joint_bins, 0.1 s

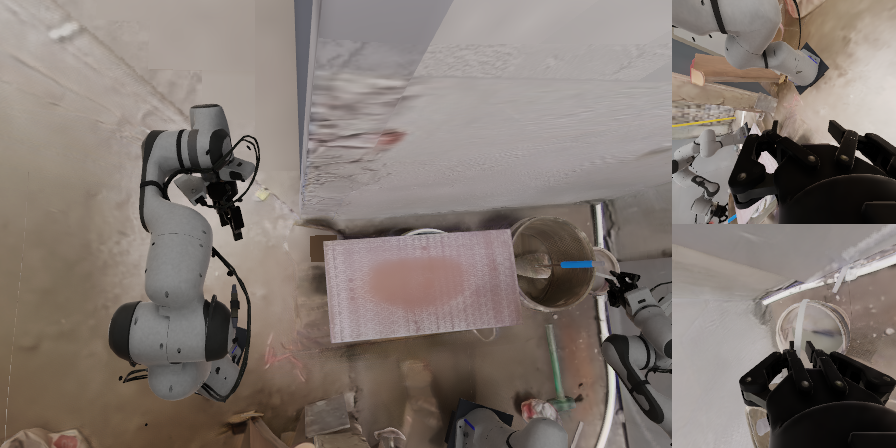R joints 88 -50 -118 -121 -73 167 -77, 624 -727 251, 61 5 -79, -79 -5 -61, 26. L joints -20 2 35 -115 -12 67 55, 331 504 428, -68 -37 -63, 34 60 -72, 89. Camera 213 334 1624, 19 -7 -98, 31 -94 13

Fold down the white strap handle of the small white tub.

124 129 127 124 123 131 130 75 128 128 128 128 128 128 128 255
